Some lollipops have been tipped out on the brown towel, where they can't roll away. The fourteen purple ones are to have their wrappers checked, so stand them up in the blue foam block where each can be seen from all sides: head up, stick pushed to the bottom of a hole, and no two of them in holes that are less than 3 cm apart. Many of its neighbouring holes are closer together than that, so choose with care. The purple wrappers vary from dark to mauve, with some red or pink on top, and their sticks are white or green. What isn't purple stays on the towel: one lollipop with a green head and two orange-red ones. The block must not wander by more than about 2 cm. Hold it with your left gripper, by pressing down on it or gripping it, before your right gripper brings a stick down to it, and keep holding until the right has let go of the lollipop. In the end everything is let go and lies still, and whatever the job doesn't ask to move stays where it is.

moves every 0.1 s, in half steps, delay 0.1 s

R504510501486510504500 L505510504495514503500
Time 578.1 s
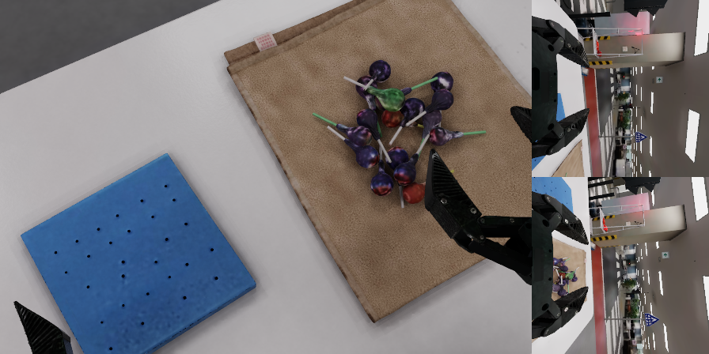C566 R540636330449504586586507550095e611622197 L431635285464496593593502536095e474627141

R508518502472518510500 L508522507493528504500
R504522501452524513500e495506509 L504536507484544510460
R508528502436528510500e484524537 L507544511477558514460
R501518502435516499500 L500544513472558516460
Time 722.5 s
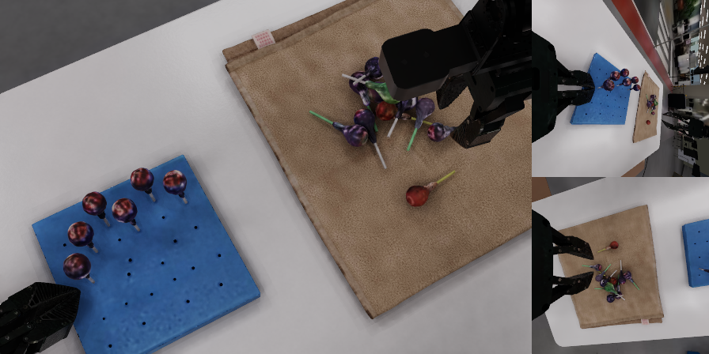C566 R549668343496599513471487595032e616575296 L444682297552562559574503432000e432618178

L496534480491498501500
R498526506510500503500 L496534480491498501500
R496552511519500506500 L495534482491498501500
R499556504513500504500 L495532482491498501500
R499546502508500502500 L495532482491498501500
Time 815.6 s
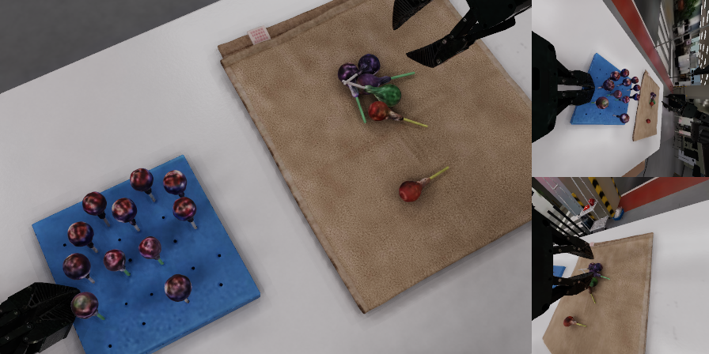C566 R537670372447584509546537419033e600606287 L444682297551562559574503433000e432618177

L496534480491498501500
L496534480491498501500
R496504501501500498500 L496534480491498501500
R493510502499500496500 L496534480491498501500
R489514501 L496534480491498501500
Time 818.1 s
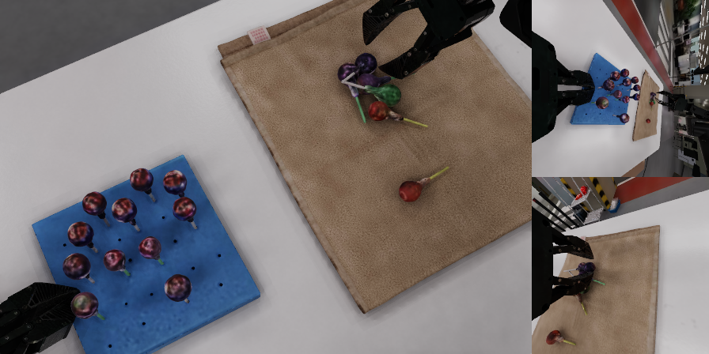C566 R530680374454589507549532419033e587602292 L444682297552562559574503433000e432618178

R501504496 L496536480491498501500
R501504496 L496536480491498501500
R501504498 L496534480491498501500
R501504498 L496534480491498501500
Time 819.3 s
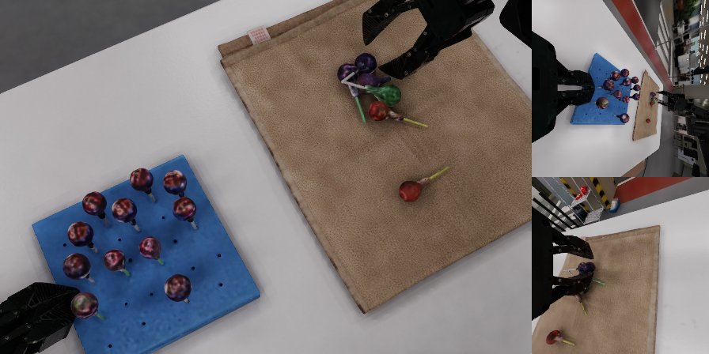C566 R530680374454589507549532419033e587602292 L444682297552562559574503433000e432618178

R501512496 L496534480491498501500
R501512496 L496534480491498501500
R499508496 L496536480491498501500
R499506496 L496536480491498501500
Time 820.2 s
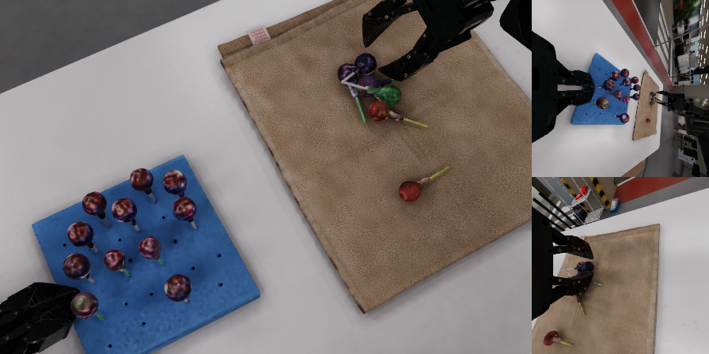C566 R530682374454589507549532419033e587602292 L444682297552562559574503432000e432618178

R501506496 L495532482491498501500
R499504496 L495532482491498501500
R499504496 L496534480491498501500
R499504496 L496534480491498501500
R501504496 L496534480491498501500
R501504496 L496534480491498501500
R499506496 L496534480491498501500
R497508495 L496534480491498501500
R497510495 L496534480491498501500
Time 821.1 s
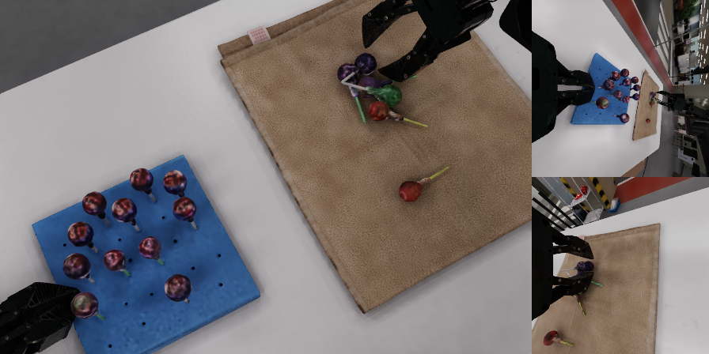C566 R530682374454589507549532419033e587602292 L444682297552562559574503432000e432618178

R499510496 L496534480491498501500
R501508496 L496534480491498501500
R501506496 L496534480491498501500
R501506496 L496534480491498501500
R500500500 L496536480491498501500
L496536480491498501500
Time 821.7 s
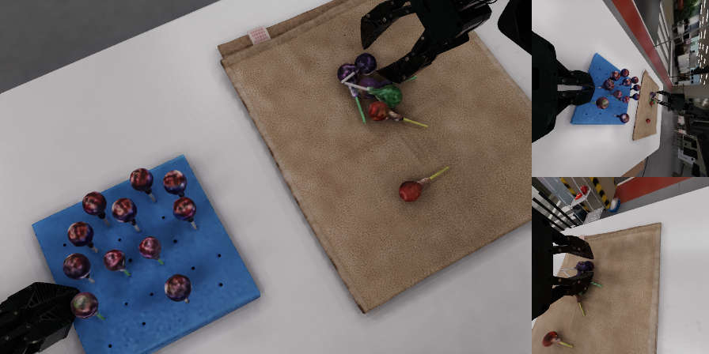C566 R530682374454589507549532419033e587602292 L444682297552562559574503432000e432618178

L496534480491498503500
L496534480491498503500
L496534480491498501500
L495532482491498501500
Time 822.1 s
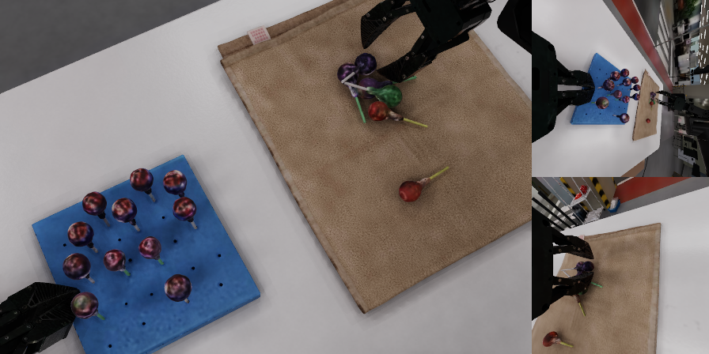C566 R530682374454589507549532419033e586602292 L444682297552562559574503432000e432618178

L495532482491498501500
R500500500500500500467 L496534480491498501500
R500500500500500500467 L496534480491498501500
R503490497500500500476 L496534480491498501500
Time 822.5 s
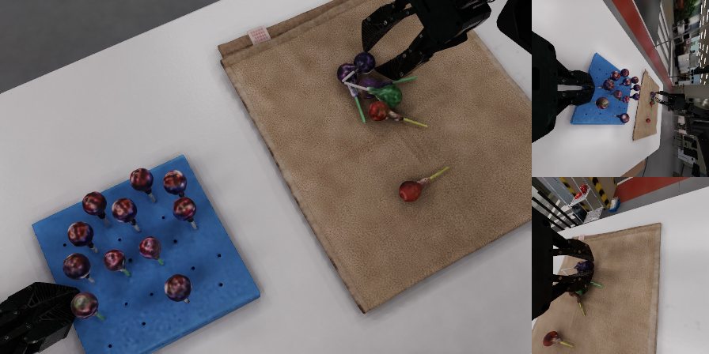C566 R530682374455589507549531419025e587602292 L444682297552562559574503432000e432618178

R506480495500500500476 L496534480491498501500
R509460497501500502476 L496534480491498501500
R512446493 L496534480491498501500
R512444493 L496534480491498501500
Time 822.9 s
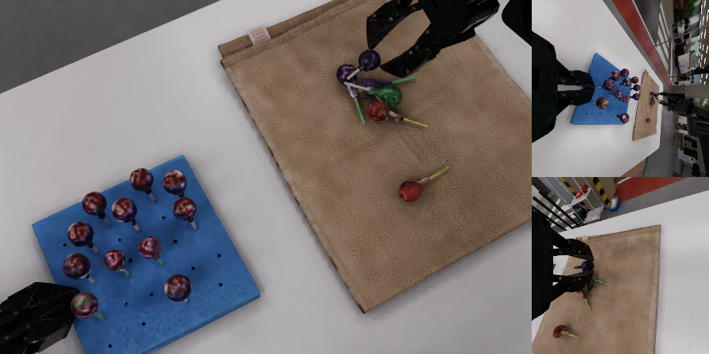C566 R532676372455589506550531419025e592604290 L444682297552562559574503432000e432618178

R510446495 L496534480491498501500
R507460496 L496536480491498501500
R506472500 L496536480491498501500
R504488499 L496534480491496501500
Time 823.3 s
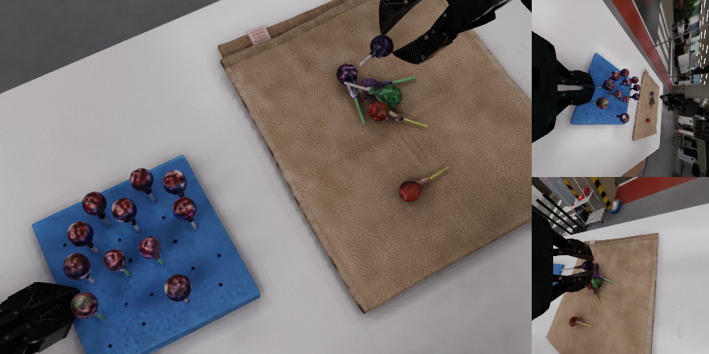C566 R533668370454589506550531419025e597606288 L444682297552562559574503432000e432618178

R501494502 L496534480491496501500
R501496502 L496534480491498503500
R501496502 L496532480491498503500
R501496502 L495532482491498501500
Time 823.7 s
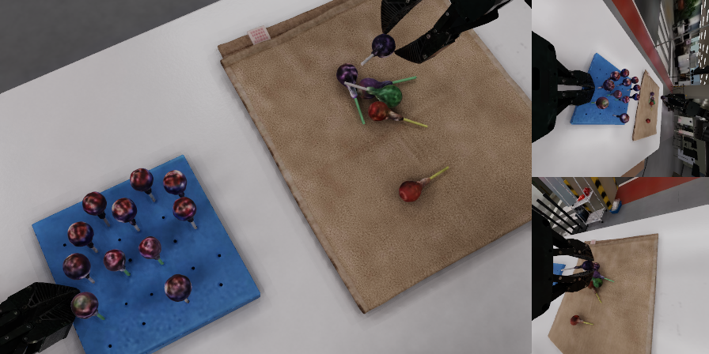C566 R533668370454589506550531419025e597606288 L444682297552562559574502433000e432618178

R501496502 L496532480493498502500
R501496502 L496534480493498502500
L496534480491498501500
L496534480491498501500
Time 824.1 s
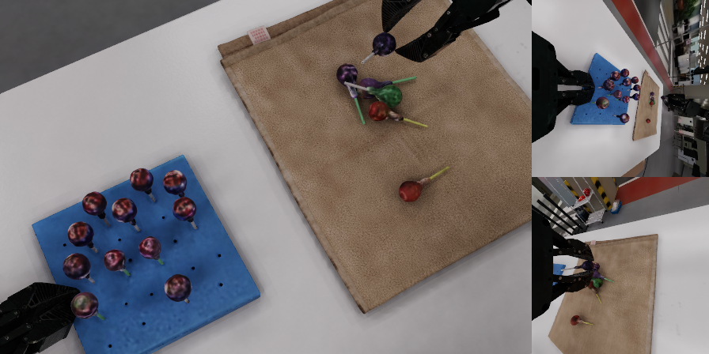C566 R534667370454589507550532419025e598607287 L444682297552562559574503433000e432618178

L496534480491498501500
R483488480511502491490 L496534480491498501500
R468478461522504482490 L496534480491498501500
R437476426546496472490 L496534480491498501500
R426482408564492463490 L496534480491498501500
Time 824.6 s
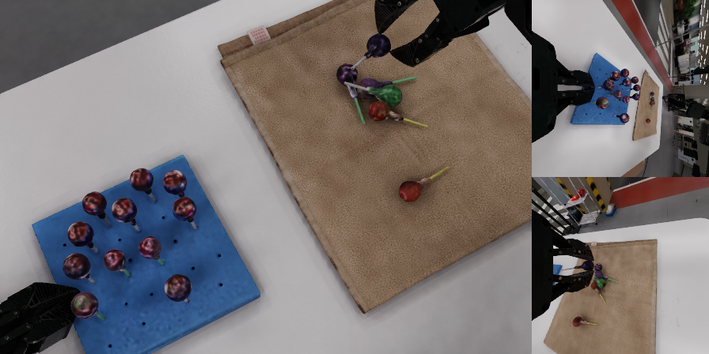C566 R530663366468591526551540424025e601612281 L444682297552562559574503433000e432618178

R408488390566480468490e515544444 L496534480491498501500
R408492390565472472490e506534454 L496534480491498501500
R418498398564464476490 L496534480491498501500
R417504397561456479490 L496534480491498501500
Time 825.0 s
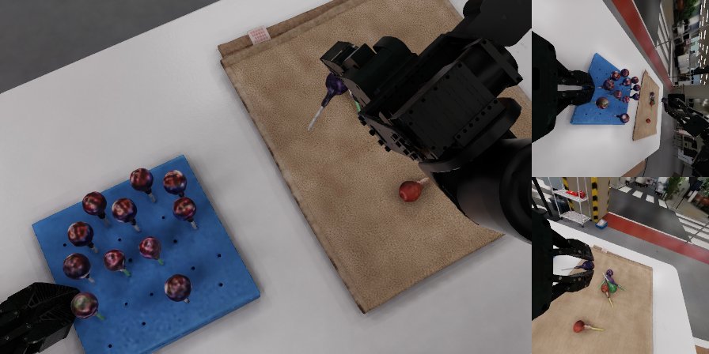C566 R513658348479572567572558461025e605620270 L444682297552562559574503433000e432618178

R427508404560452483490 L496534480491498501500
R432510408557448486490 L496534480491498501500
R439514412552444487490 L496534480491498501500
R440518417550440488490e534496477 L496534480491498501500
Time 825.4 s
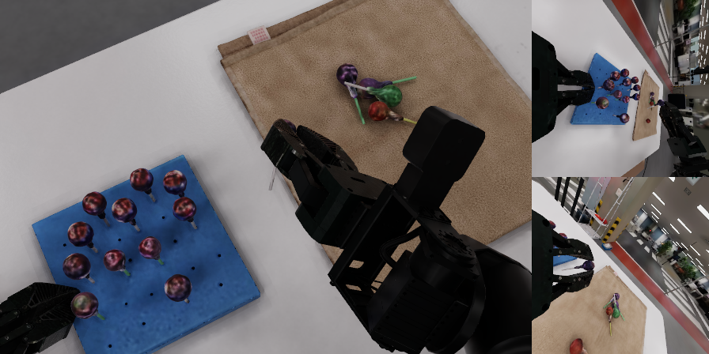C566 R498656331456539581581556517025e609622264 L444682297552562559574503433000e432618178

R446518425549440490490e533492487 L496532480491498501500
R449522428545438491490 L496532480491498501500
R451524435542436492490 L495534482491498501500
R451522441542434494490 L495534482491498501500
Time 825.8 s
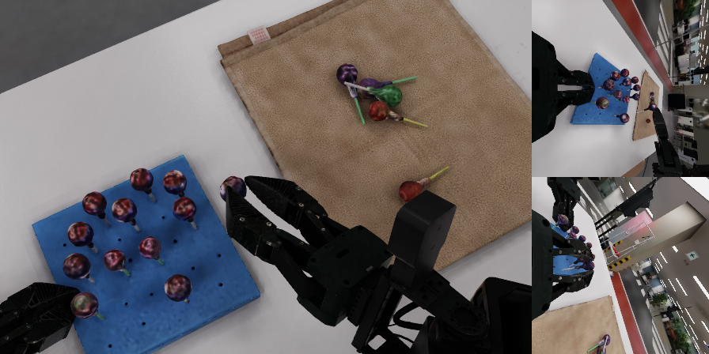C566 R485657315422515560561537570025e614620263 L444682297552562559574503433000e432618178

R463526457535444496490 L496534480491498501500
R471526472528452498490 L496532480491498501500
R480526483518470497490 L496532480491498501500
R487524496509484497490e482510497 L495532482491498501500
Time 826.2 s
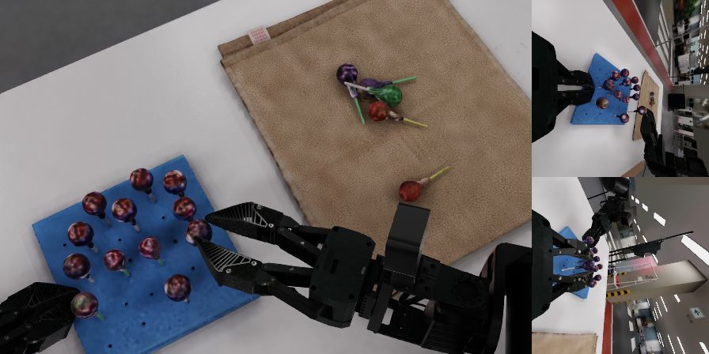C566 R479661308406507533533519592025e612618267 L444682297552562559574503432000e432618178

R492516493504492499490e490510493 L496534480491498501500
R501508504 L496534480491498501500
R501504498 L496534480491498501500
R499504498 L496534480491498501500
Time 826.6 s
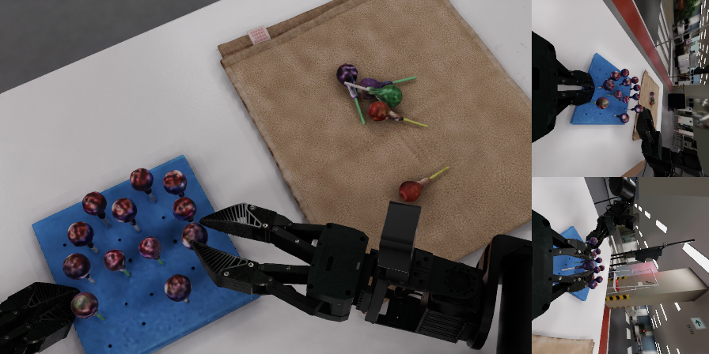C566 R478663307405507530530517594025e611619267 L444682297552562559574503432000e432618178

R499504498 L496534480491498501500
R499502496 L496534480491498501500
R497502495 L496534480491498501500
R497502495 L496534480491498501500
R499502498 L496534480491498501500
R499502498 L496534480491498501500
R499502498 L496536480491498501500
R499504496 L496536480491498501500
R499504496 L496534480491498503500
R499502498 L496534480491498503500
R499502498 L496534480491498501500
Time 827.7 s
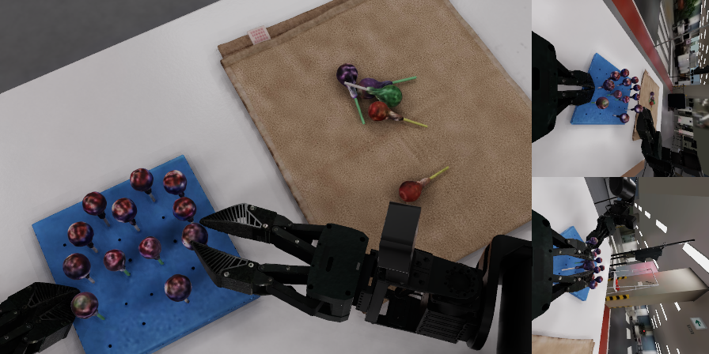C566 R478663307405507530530517594025e611619267 L444682297552562559574503432000e432618178

R499502498 L496532480493498502500
R499502498 L495532482493498502500
R499502498 L496534480491498501500
R499502498 L496534480491498501500
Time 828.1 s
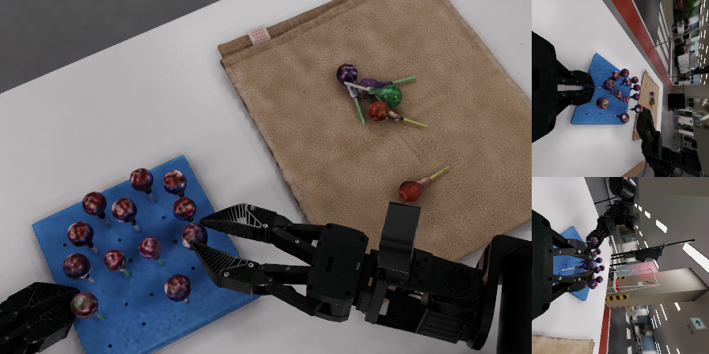C566 R478663307405507529530517594025e611619267 L444682297552562559574503432000e432618178

L496534480491498501500
L496534480491498501500
L496534480491498501500
L496534480491498501500
R505506506 L496534480491498501500
R508508509 L496532480491498501500
R511506512 L496532480491498501500
R506504508 L495532482491498501500
R502504507 L495532482491498501500
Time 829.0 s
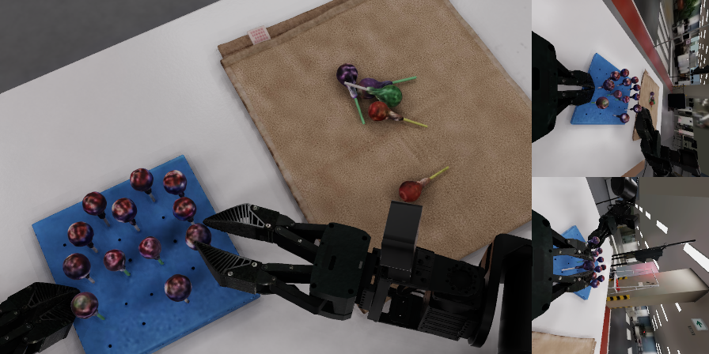C566 R479665308405507529530517594025e610620267 L444682297552562559574503432000e432618178

R499504504 L496534480491498501500
R499504502 L496534480491498501500
R501504502 L496534480491498501500
R501506502 L496534480491498501500
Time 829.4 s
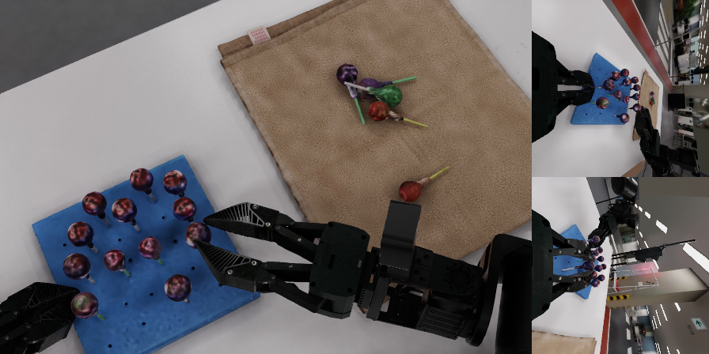C566 R478665308405506529530517594025e610620267 L444682297552562559574503432000e432618178

R499506502 L496534480491498501500
R499506502 L496534480491498501500
R498508501 L496534480491498501500
R498508501 L496536480491498501500
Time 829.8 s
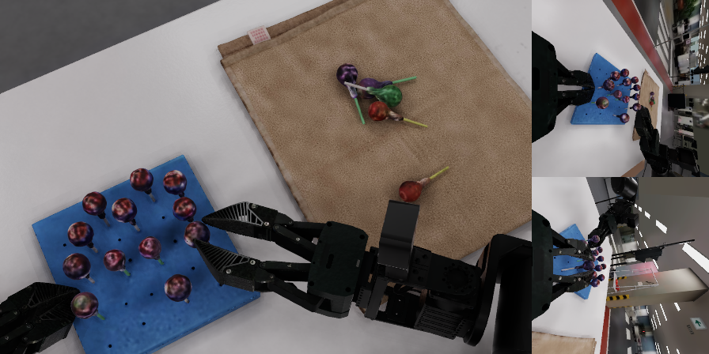C566 R478666309405507529530517594025e609620266 L444682297552562559574503432000e432618178

L496536480491498501500
L496534480491496501500
L496534480491496503500
L496534480491498503500
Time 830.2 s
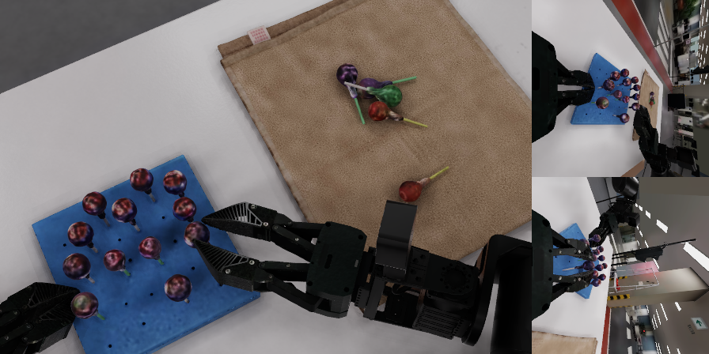C566 R478666309405507530530517594025e609621266 L444682297552562559574503433000e432618178

L496532480491498501500
L495532482491498501500
L495532482491498501500
L496534480491498501500
R504502499 L496534480493498502500
R509504499 L496534480493498502500
R514504496 L496534480491498501500
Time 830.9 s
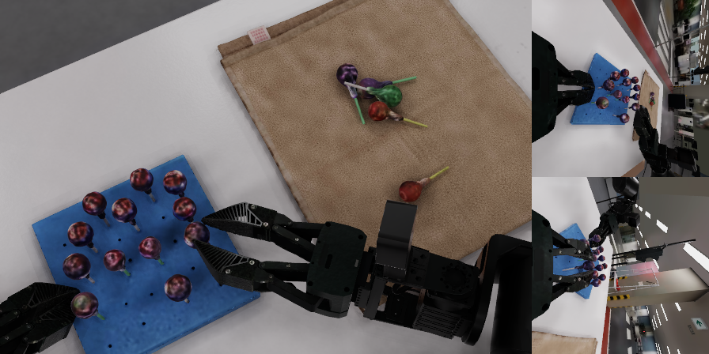C566 R478666309405506529530517594025e609621266 L444682297552562559574503433000e432618178

R518506495 L496534480491498501500
R518508495 L496534480491498501500
R516512496 L496534480491498501500
R516516496 L496534480491498501500
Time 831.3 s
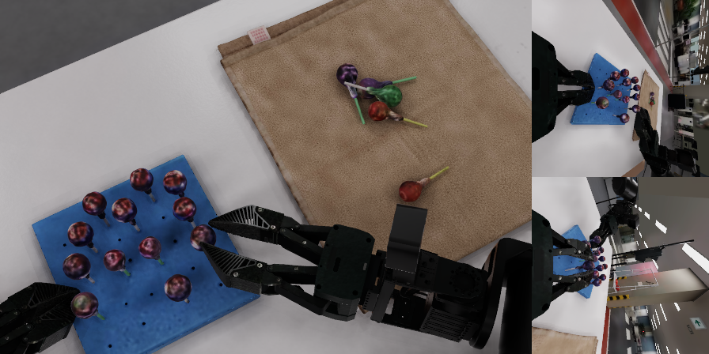C566 R480666308405506529530517594025e610620266 L444682297552562559574503433000e432618178

R513520498 L496534480491498501500
R511524499 L496534480491498501500
R509528499 L496534480491498501500
R509532499 L496534480491498501500
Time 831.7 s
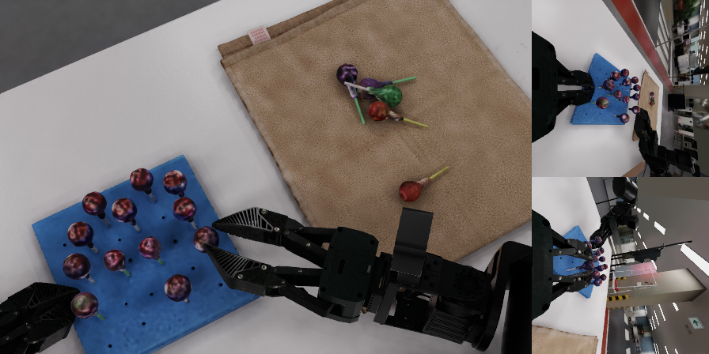C566 R481666308404504529529517594025e610621265 L444682297552562559574503433000e432618178

R506526502497500495490 L495532482491498501500
R503520503496500493490 L495532482491498501500
R499516504498502493490 L496532480491498501500
R500500500500500500490 L496534480491498501500
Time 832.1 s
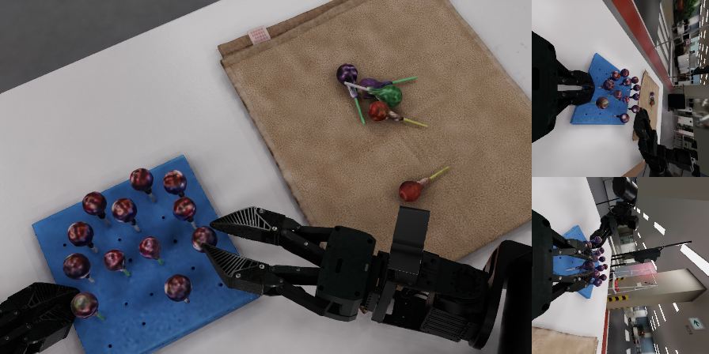C566 R480667308404505529529517594025e609621265 L444682297552562559574503433000e432618178

R500500500 L496534480491498501500
L496534480491498501500
L496534480491498501500
L496534480491498501500
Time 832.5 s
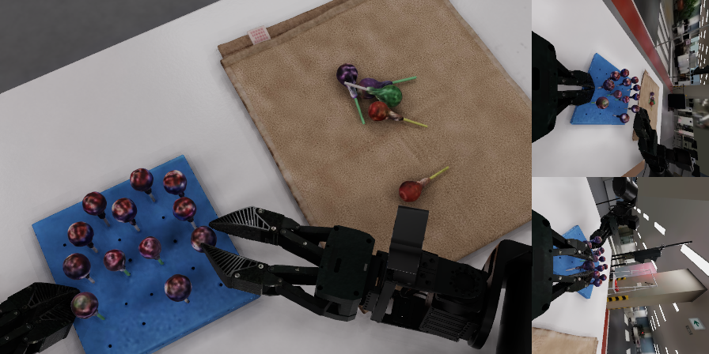C566 R480667308404504528529517594025e609621265 L444682297552562559574503433000e432618178

R506504500 L496534480491498501500
R511506499 L496534480491498501500
R511508499 L496534480491498501500
R511508497 L496534480491498501500
R510508495 L496534480491498501500
R514510496 L496534480491498501500
